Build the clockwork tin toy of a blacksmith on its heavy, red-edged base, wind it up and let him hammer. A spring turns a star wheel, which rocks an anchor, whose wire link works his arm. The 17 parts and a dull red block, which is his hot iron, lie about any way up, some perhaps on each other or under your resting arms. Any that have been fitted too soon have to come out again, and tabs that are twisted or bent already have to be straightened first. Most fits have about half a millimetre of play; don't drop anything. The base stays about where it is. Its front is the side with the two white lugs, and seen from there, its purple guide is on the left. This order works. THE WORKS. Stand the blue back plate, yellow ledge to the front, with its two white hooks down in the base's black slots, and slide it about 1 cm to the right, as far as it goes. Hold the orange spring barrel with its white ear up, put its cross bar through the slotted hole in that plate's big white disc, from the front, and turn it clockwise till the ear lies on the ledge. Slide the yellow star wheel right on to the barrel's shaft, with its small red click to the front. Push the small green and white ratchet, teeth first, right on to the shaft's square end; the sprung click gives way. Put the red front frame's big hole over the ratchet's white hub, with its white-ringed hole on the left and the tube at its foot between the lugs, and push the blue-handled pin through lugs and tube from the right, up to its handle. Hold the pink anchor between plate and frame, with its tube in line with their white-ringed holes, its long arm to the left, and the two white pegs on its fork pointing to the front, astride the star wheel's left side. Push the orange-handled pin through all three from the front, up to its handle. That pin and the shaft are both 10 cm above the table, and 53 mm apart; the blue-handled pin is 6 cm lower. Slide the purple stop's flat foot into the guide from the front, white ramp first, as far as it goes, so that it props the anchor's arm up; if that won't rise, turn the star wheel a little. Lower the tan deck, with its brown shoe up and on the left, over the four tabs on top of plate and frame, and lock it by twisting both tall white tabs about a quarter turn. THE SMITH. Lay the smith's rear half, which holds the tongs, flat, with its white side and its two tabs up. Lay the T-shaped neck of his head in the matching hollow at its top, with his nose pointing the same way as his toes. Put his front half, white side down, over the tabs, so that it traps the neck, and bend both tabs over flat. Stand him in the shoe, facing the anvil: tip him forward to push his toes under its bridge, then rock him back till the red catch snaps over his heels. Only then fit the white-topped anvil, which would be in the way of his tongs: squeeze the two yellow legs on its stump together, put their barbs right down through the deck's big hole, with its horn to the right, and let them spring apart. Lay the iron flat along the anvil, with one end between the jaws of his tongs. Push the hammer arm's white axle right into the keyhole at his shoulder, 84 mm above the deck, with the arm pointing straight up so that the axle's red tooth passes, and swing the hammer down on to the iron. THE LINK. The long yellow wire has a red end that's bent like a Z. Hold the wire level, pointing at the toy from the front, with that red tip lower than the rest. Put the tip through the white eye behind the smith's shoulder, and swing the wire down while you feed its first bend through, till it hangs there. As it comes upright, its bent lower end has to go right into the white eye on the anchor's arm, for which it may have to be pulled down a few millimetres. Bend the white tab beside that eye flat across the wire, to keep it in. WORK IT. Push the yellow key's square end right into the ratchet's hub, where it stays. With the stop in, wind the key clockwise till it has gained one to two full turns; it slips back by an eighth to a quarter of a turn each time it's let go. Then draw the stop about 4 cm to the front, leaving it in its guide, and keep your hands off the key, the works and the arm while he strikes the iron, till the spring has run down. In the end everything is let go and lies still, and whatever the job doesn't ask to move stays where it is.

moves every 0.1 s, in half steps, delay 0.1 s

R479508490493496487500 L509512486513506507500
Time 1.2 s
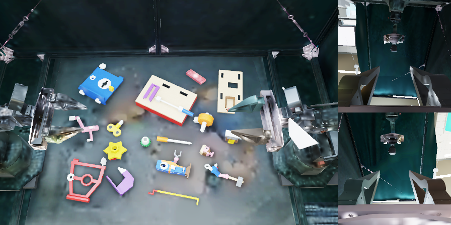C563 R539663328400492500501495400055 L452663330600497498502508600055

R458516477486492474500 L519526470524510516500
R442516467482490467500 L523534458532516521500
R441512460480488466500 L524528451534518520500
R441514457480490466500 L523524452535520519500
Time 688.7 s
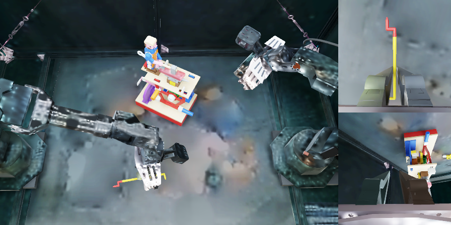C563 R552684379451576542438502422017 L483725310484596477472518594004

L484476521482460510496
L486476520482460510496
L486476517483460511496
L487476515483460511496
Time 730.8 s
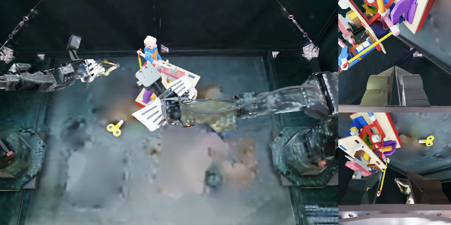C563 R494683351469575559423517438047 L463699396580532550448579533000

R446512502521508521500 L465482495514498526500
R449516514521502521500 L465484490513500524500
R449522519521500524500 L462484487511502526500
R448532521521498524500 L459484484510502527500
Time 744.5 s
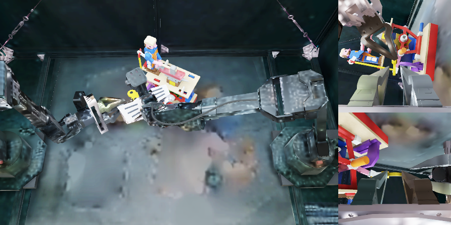C563 R477709369459566563415498447026 L468710368586501550512597478019

hold
hold
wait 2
L514502509
L525500517
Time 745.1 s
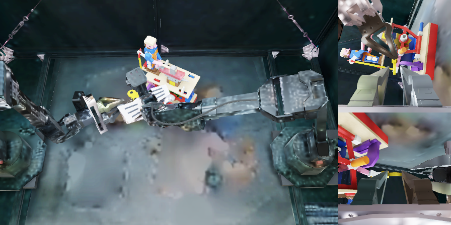C563 R477709369459566563415498447026 L468710368586501550512597478019

L530500521
L528502520
L525504517
L523506514
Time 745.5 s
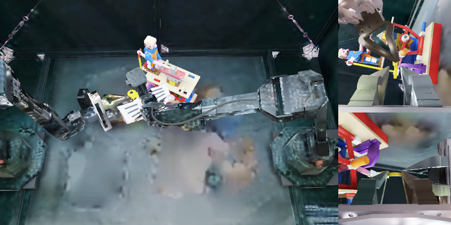C563 R477709369459566563415498447026 L471709370586501550512597477019

L520504511
L520504511
L521504513
L520504514
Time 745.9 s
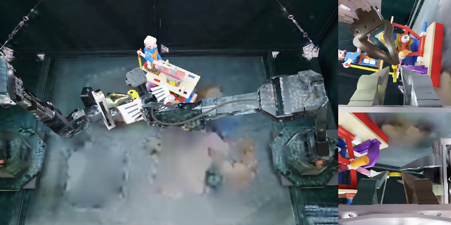C563 R477709369459566563415498447026 L474710372587501550512597477019

L517504511
L511502509
L508502506
L507502504
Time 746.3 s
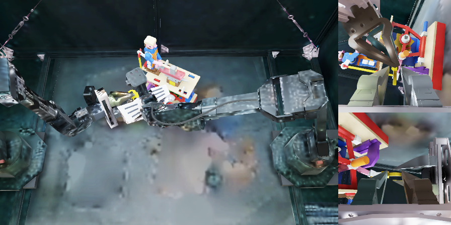C563 R477709369459566563415498447026 L476710373586501550512597477019

L504502504
L504502504
L506502503
L504502501
hold
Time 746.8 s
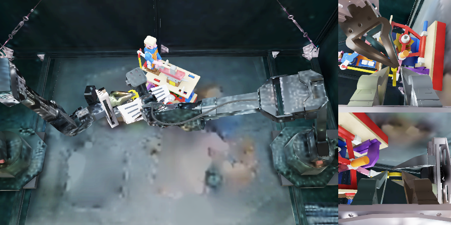C563 R477709369459566563415498447026 L476710373586501550512597478019

hold
hold
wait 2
L500500500499500501481
L500500500500500500481
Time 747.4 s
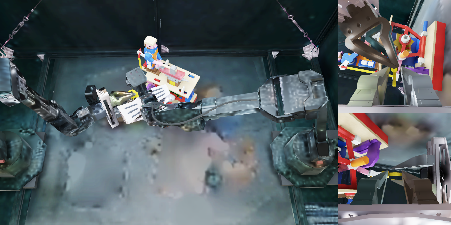C563 R477709369459566563415498447026 L477710373586502550511597477013

L499498501500500500492
L499498501500500500495
L500498500500500500495
L499498501500500500495
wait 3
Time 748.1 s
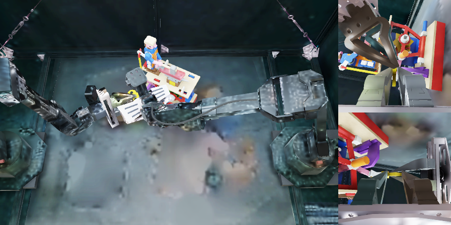C563 R477709369460566563415498448026 L477710373587502550511597477005

hold
R500502497500498500514
R500502497500498500512
R499500499500500500510
R503502500
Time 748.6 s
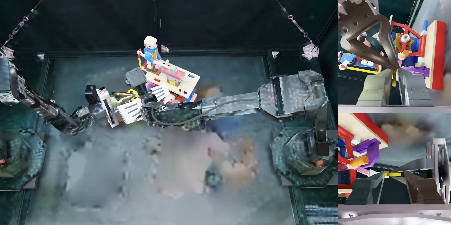C563 R477709369459566563415498447037 L476710374586502550511597478005

R503502500
R500502500
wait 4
R513482482
R524462462
R538440468499498499500
R548434481499498496500
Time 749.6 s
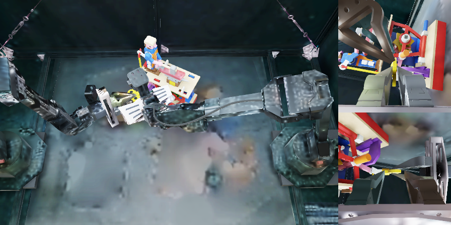C563 R479705366459566563415498448037 L476710374586502550511597477005

R548440498499500493500
R552444513497502491500 L521498490506496503495
R554446523496500490500 L543496483513494504495
R559444532494502491500 L564494474517494506495
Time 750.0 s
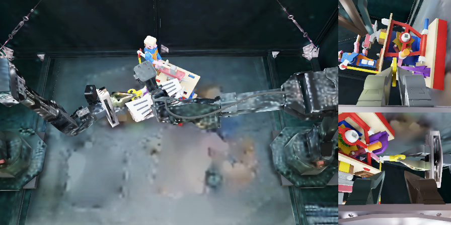C563 R486693364461568562416501446037 L478710374585502552511597480005

R542464529496504493500 L548500481513496504495
R544466524496502493500 L541508479510494504495
R551462520494498491500 L538518476510492507495
R561446525493496493500 L547524465513492507495
